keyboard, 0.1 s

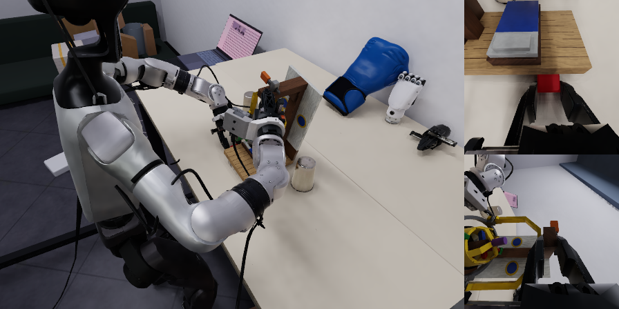R 72 326 576, 1 -19 98, 12 -97 -19, 18. L 4 571 691, 33 77 -55, -86 1 -51, 32. Camera 585, 0 65 76, 100 1 0

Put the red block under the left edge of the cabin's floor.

R> a1 w1 x18 L> s1 x32
